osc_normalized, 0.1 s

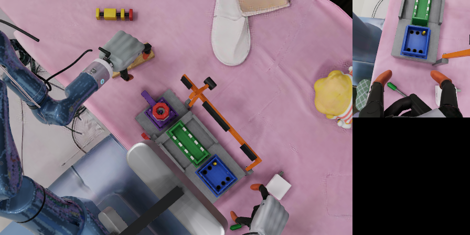R 336 -139 107, -9 45 -89, 99 16 -2, 73, tips 29 86 131, 23 148 140, 4 69 73, -14 77 68, -33 79 67. L 371 309 92, 6 -25 -97, 97 23 0, 54, tips -17 86 128, -3 133 151, 7 71 81, 25 77 72, 45 80 77. Camera 223 -9 1374, 10 11 -99, 74 -67 0

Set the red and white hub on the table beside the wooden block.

[0.000, 0.000, 0.000, 0.000, 0.000, 0.000, -0.53, 0.000, 0.000, 0.000, 0.000, 0.000, 0.000, 0.000, 0.000, 0.000, 0.000, 0.000, 0.000, 0.000, 0.000, 0.000, -0.027, -0.094, 0.005, 0.001, 0.001, -0.052, -0.25, 0.000, 0.000, 0.000, 0.000, 0.000, 0.000, 0.000, 0.000, 0.000, 0.000, 0.000, 0.000, 0.000, 0.000, 0.000]
